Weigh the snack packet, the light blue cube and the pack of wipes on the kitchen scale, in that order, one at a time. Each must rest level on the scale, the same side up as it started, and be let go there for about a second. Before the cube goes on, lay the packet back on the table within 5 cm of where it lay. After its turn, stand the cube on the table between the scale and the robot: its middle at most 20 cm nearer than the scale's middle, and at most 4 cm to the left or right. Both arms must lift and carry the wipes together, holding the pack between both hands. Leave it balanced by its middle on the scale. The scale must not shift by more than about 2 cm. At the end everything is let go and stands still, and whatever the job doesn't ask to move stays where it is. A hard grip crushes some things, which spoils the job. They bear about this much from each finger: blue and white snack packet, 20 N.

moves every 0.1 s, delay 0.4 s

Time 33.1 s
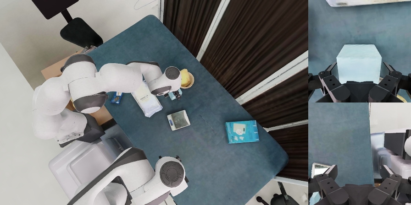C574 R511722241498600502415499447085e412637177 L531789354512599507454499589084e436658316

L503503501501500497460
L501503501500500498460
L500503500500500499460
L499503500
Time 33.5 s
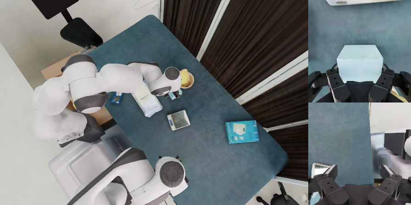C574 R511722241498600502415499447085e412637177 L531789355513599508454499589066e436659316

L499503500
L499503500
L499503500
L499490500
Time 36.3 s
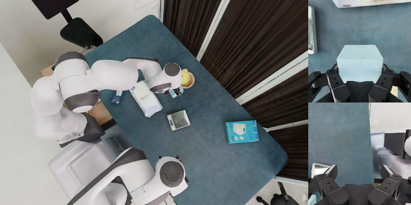C574 R510722241498600502415499447085e412637177 L531777354514599508454500589066e431653315

L504501490
L506500479500502499490
L508499465500503499490
L509499455500505499490
L507499453500505499490
L505498452500505499490
L504497453500505499490
L503496455500505499490
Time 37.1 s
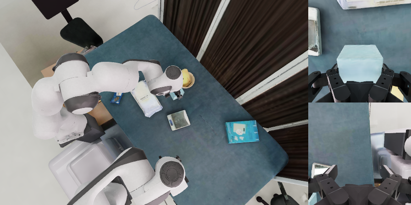C574 R510722241498600502415499447085e412637177 L533778349514599508456500590066e431653313

L503495454499506498490
L503494453499506498490
L502494454499506498490
L501497458500505499490
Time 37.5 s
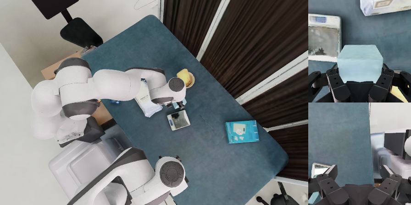C574 R510722241498600502415499447085e412637177 L536778334514599507461499592066e432653309

L500500465500504499490
L500503472
L499505478
L500506483499502499490
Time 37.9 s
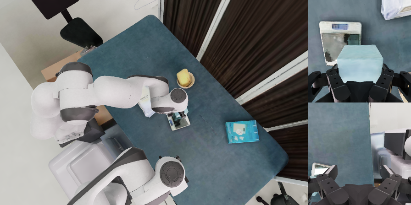C574 R510722241498600502415499447085e412637177 L538778320515599506467499594066e432653305

L500508489
L501509493
L501510497
L501510497
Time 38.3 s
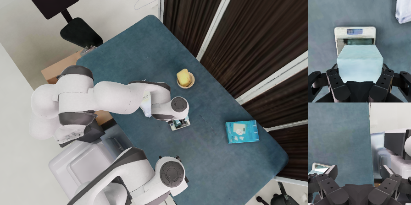C574 R510722241498600502415499447085e412637177 L538779311515599506469499595066e432653302

L501510497
L502509497
L502506497
L502504497
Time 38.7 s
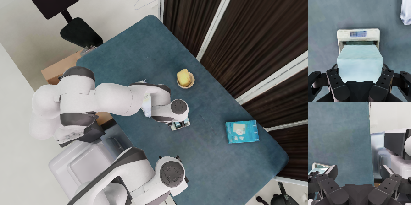C574 R510722241498600502415499447085e412637177 L538782309515599506470499595066e433654301

L503501497
L503500497
L503500497
L503500497
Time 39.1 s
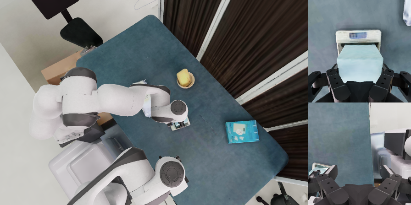C574 R510722241498600502415499447085e412637177 L538784309515599506471499596066e434655301

L502500498
hold
hold
hold
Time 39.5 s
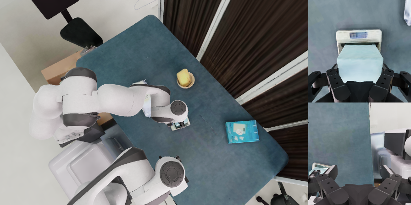C574 R510722241498600502415499447085e412637177 L538784309515599505471499596066e435655301

L499501502
hold
L499501501500500500519
L499501500500500500519
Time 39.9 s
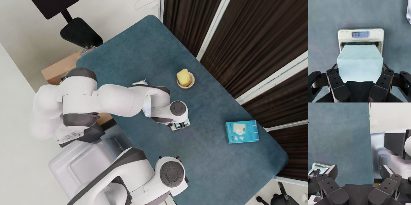C574 R510722241498600502415499447085e412637177 L539784308516599505471500596066e435655301

L499500500500500500519
L499500500500500500512
hold
hold
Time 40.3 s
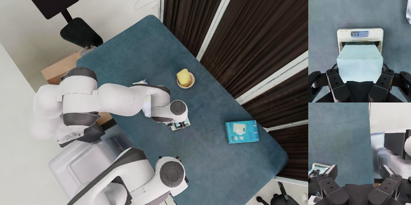C574 R510722241498600502415499447085e412637177 L539784309516599505470500596069e435655302

hold
hold
hold
hold
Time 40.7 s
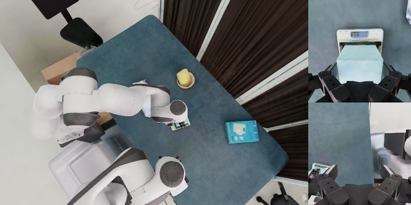C574 R510722241498600502415499447085e412637177 L539785309516599505470500596085e435655302

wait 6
L499499500500500500460
L499499500500500500460
L499499500500500500460
L499499500500500500460
L499500500500500500460
L499500500500500500460
L500500500500500500460
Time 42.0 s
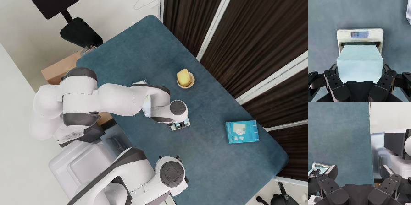C574 R510722241498600502415499447085e412637177 L539785309516599505470500596069e435655302

hold
hold
hold
hold
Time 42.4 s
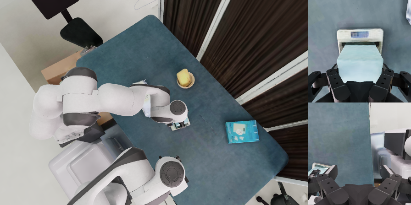C574 R510722241498600502415499447085e412637177 L539785309516599505470500596066e434655302

L497488497
L494477495
L483477486500502500490
L471480477500503501490
L462487470500504501490
L458494466500505501490
L457498466501505500490
L457501467501505500490
L469500477500503500490
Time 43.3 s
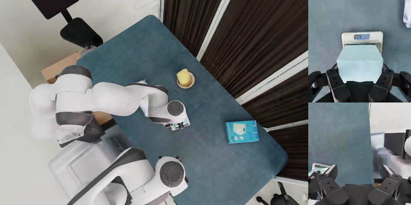C574 R510722241498600502415499447085e412637177 L535779305517598504472501596066e430651301

L470499478500503500490
L470499477500504499490
L466500473500505499490
L473499478500503499490
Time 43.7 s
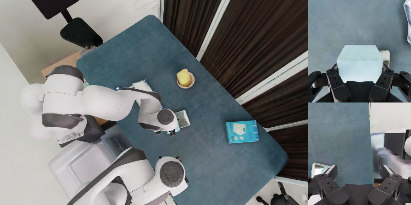C574 R510722241498600502415499447085e412637177 L523780295516599504478500598066e424646298

L474502479500503500490
L478504482
L480506483501502499490
L482507484501502499490
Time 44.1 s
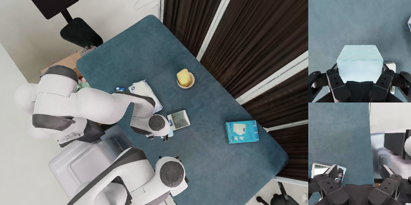C574 R510722241498600502415499447085e412637177 L514781288517599503482500598066e420643297

L486506487
L492506492
L497506497
L501507500
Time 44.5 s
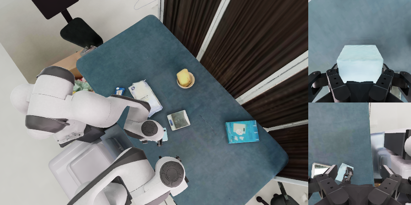C574 R510722241498600502415499447085e412637177 L507783282516599502485500599066e418641295

L503508501
L504510501
L505513500
L505512500
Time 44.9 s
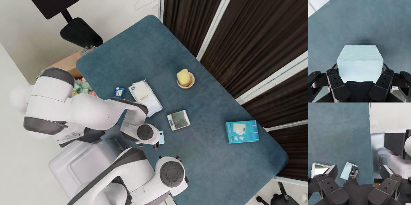C574 R510722241498600502415499447085e412637177 L503785279516599502487500599066e417641294

L506510500
L507507500
L507505500
L508504500
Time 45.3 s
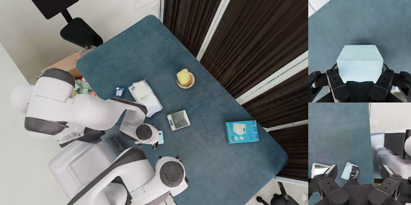C574 R510722241498600502415499447085e412637177 L502787279517599502487500599066e418642294

L507504500
L507504500
L507504499
L506503499
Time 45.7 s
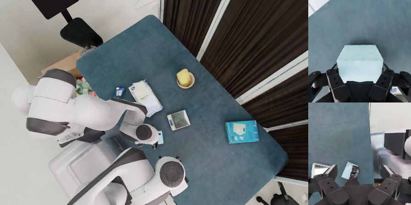C574 R510722241498600502415499447085e412637177 L502788279517599502487500599066e419642293

L505502499
L503500500
hold
hold
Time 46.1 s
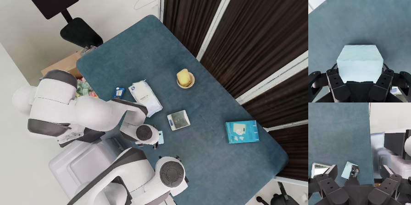C574 R510722241498600502415499447085e412637177 L503789279517598503486500599066e419643293

hold
hold
hold
hold
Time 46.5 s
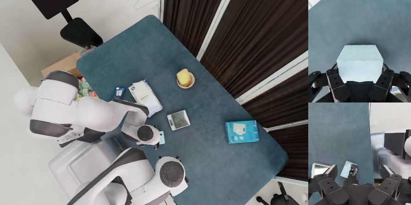C574 R510722241498600502415499447085e412637177 L504789279517598503486500599066e420643292

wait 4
L498500500500501501519
L498500500500501501519
L498500500500501501519
L498500500500501501512
hold
hold
hold
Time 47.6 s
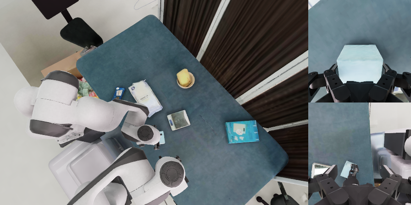C574 R510722241498600502415499447085e412637177 L504789279517598503486500599077e420643292

hold
hold
hold
hold
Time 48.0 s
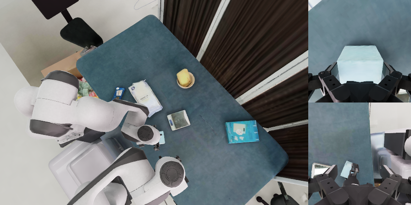C574 R510722241498600502415499447085e412637177 L503789279517599503486500599085e420643293

hold
L497492501
L494486501
L494471502
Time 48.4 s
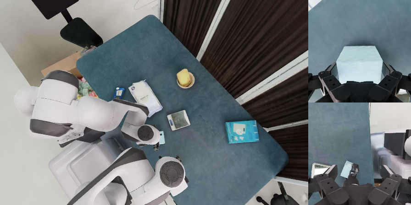C574 R510722241498600502415499447085e412637177 L503789279517599503487500599085e420643293

L493459504
L493462504
L487466516498495500500
L481474526496492501500
L477480533495490502500
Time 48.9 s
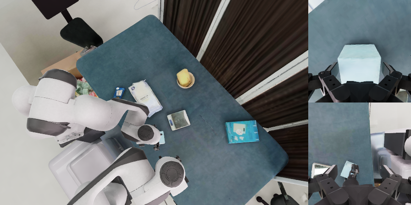C574 R510722241498600502415499447085e412637177 L504786279516599503487499599085e418642294

R500507511 L475486538493485502500
R500515522501500501500 L474490539491481503500
R499523534504500502500 L476493533491481503500
R500529544507501503500 L479495527492482503500
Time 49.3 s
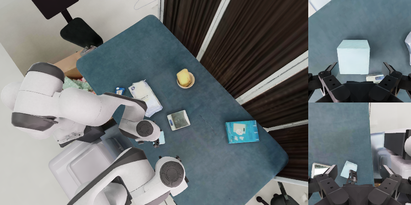C574 R510722241498600502415499447085e412637177 L502776284516599503483500599085e410637297

R500532548508501504500 L482496522493483502500
R501525538506501504500 L487497513494488502500
R501524538507502504500 L488497513494488502500
R502524541508502504500 L488497515494487502500
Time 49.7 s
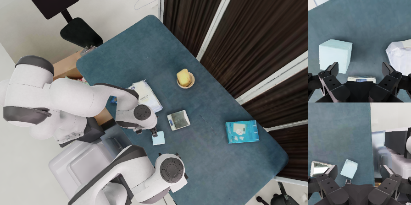C574 R510726246497600503416499446085e415636178 L497773297513599498467506594085e404634301

R502525546510502505500 L487497519493485502500
R503521538508501504500 L488497517495488501500
R504523539508500504500 L488497518495487501500
R505523541509499505500 L487497519494486501500
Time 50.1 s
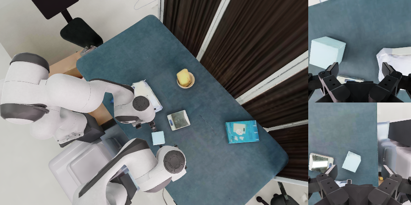C574 R509734256493599509416499446085e423632182 L493772302510599495454509589085e402633302

R506525546510499505500 L487496521493484502500
R507520538508499504500 L489497517494488501500
R508522539508499504460 L489496518495488501500
R508524542509499505460 L488497518494486501500
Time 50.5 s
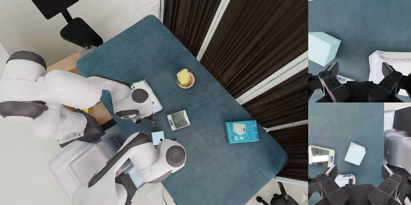C574 R508741266489598516415499448085e431630187 L491772308509599491444512582085e400633304

R508526546511500505460 L487497520494484502500
R509522539508500504460 L489497516495487501500
R510524539508499503460 L489497517494486501500
R510525542509499503460 L489497517494485502500
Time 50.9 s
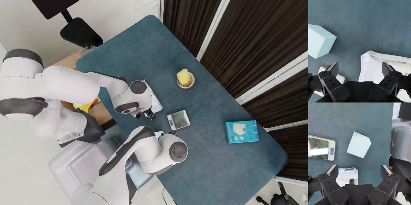C574 R507747276484596523415498448077e439629194 L489771314508599488434515574085e398632305

R509528546510500504460 L487497519493483502500
R510524538508500503463 L490497516495486501500
R509528537506500502471 L490497517494485501500
R509531538506500501480 L490496518494483502500
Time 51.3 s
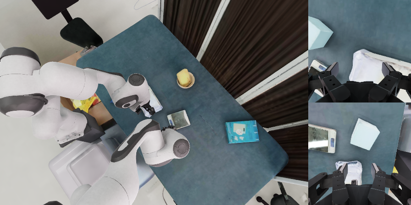C574 R506753286479593531415498447042e447629202 L486771320508598484426517565085e397632307

R507535541506500501489 L489496520493481502500
R504538537505499500500 L487496527492478503460
R502540532503499499500 L486495532491475504460
R504530523 L486495535490473504460
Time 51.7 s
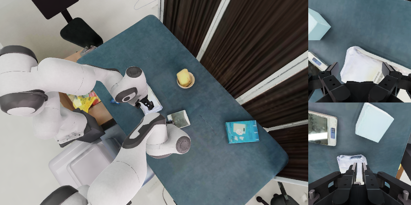C574 R506760296474589538415498448007e455630211 L483770326508598480418518555085e396632308

R506519517 L487494537490472504460
R508509512 L489494537490472504460
R508503510 L490494537490472504460
R507501509 L490495537489472504460
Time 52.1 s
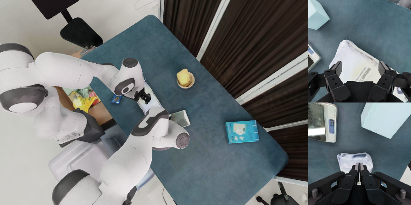C574 R505769303472587542415498447001e461634221 L478770334509596475409518538067e394631310

R507502508 L491496538489472505466
R505503506 L491498539489471505476
R503504504 L492499540490471505485
R501503502 L492501541490472506495
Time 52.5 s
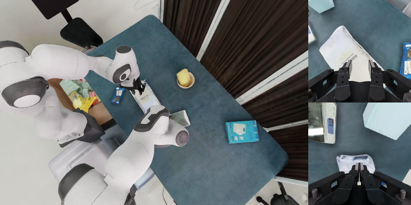C574 R505772305472587541415498447001e463635224 L473768346512594468402517513029e393631313

R500502501 L492502541490472506500
L492502543490472506500
L491502545490472506500
L495503534492479505499
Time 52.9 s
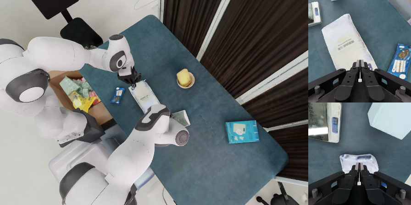C574 R507773307473587542415500447001e463636225 L468765357517591463402513487001e392632316

L497507532494483504499
L499510529495486503499
L500513528495488503499
L499513527496489503499
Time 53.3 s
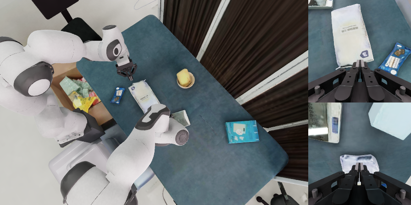C574 R507773307473587542415500447001e464636226 L462764370523588459408506461001e394633321

L500512524497491503499
L503513516498493502499
L506514509498494502499
L507515505498495501499
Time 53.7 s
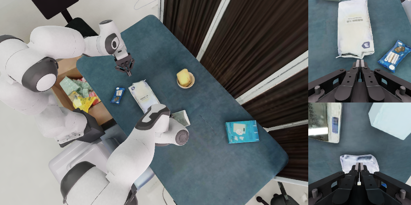C574 R507773307473587542415500447001e464636226 L460765375525587458412503453001e396634323

L508515503499495501499
L508515503499496501499
L508515503500497500499
L508513505500497500499
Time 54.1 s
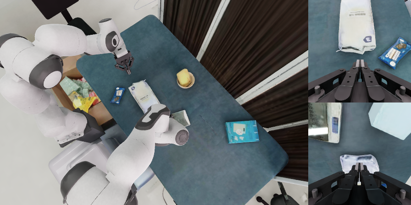C574 R507773307473587542415500447001e464636226 L459768379525587457413501450001e398636326

L507511506501497500499
L507509507501497500499
L506508508502497500499
L506508508502497500499
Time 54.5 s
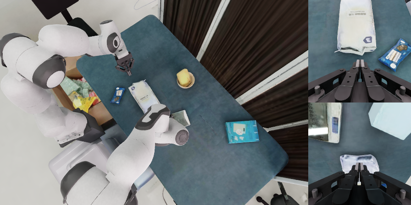C574 R507773307473587542415500447001e464636226 L460770377525586456414499449001e400636327

L506508508502497500499
L505508507
L503507505
L502504503
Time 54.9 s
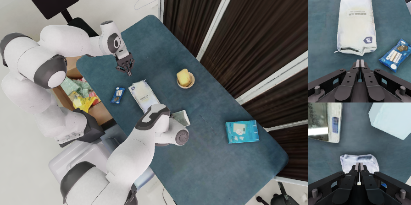C574 R507773307474587542415500447001e463636226 L460771377525586456414499449001e401637327

L501501501
hold
hold
L499498500
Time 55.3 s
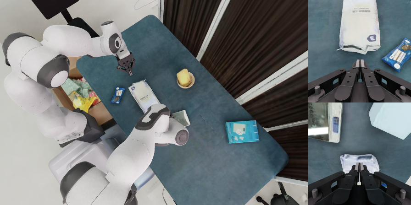C574 R507773307474587543415500447001e463636226 L461773379526586457415499447001e402638328

L499498500
L499498499
L499498499
L500499498
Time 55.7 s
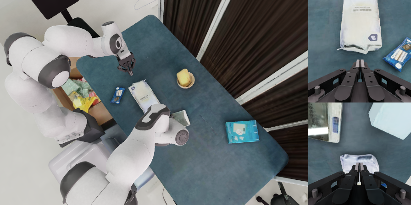C574 R507773307474587542415500447001e463636225 L462773379526587458415500447001e403638328

L500499498
L500499498
L499499499
L499499499
L499499499
R498510503 L501509496
R497521507 L504520493
R495532510 L505531490
R495540512 L506539489
R497541514 L505540490
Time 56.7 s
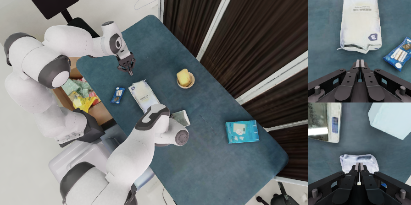C574 R506773307474587543415500447001e463636226 L462773379526587458415500447001e403638328

R500537515 L505536492
R503531516 L504529495
R504524517 L504523496
R503520517 L505518496
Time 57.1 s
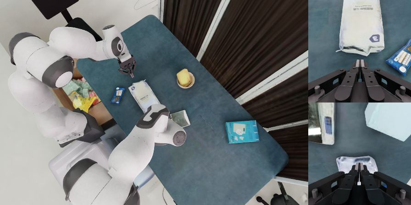C574 R504778308473586543415499448001e465638229 L463778377528586458416501446001e406640329

R503517517 L506515496
R502516517 L506514495
R502516516 L506513495
R501516516 L506514495
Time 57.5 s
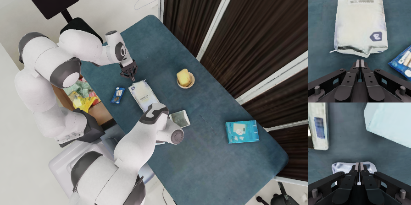C574 R502786310473586542415499448001e468641234 L464786374527586457415500447001e411643331

R501515514 L505513496
R502513513 L503511497
R504511511 L502510498
R505510510 L502508499
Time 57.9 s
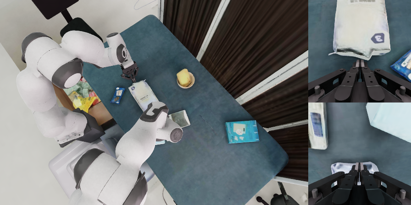C574 R501787312473586543415499448001e469643236 L465788373527586458416500447001e412644331

R505509509 L502508499
R504509509 L502508499
R503509507 L502507499
R502507505 L501505500
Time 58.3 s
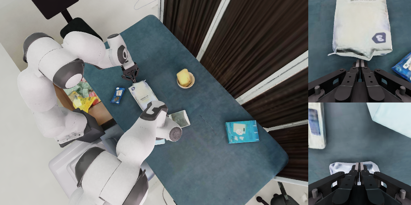C574 R501788313473586542415499448001e470644237 L466789372527586458416500447001e413644331

R501504503 L501503501
L501500502
L501499502
R499498500 L501498502
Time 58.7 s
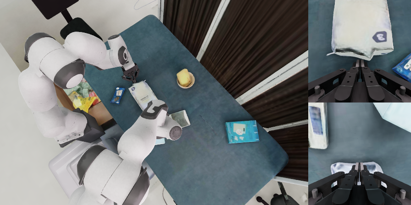C574 R502790314473587542415500447001e470645238 L466790371526587458415500447001e413645331

R499498500 L500499501
R499498500 L500499501
R499498499
R499498499
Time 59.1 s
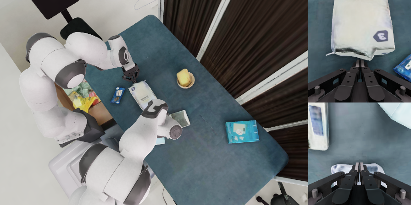C574 R502791315474587542415500447001e471646240 L467791372526587458415500447001e414645332

R499498499
R499498499
R499498499
R500498499
R497498503 L503499495
R494498508 L505499491
R492498512 L507499487
R491498515 L509499485
R491498514 L508499486
